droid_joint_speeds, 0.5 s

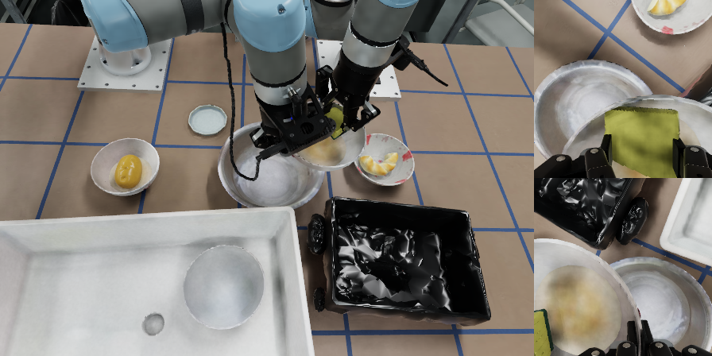R joints 118 -68 74 -97 -78 3, 495 96 270, -10 19 -98, 41 -89 -21, 7. L joints -95 -84 -107 -79 88 -133, 431 188 266, 1 -7 -100, 78 62 -4, 47. Camera 870 18 798, -50 6 -86, 1 100 6

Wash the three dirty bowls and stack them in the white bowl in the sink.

[0.00, 0.00, 0.00, 0.00, 0.00, 0.00, 1.00, 0.00, 0.01, 0.01, 0.00, -0.04, 0.06, 0.92]
